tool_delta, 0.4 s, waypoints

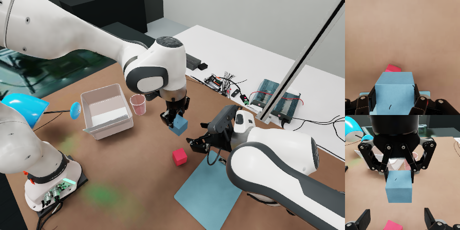R 86 520 338, -61 57 54, 66 0 75, 88. L 17 533 401, 3 100 -2, 69 -1 73, 57. Camera 772, 0 77 63, 100 0 0

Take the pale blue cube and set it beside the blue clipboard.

R500500500500500500499 L486500495501504498459
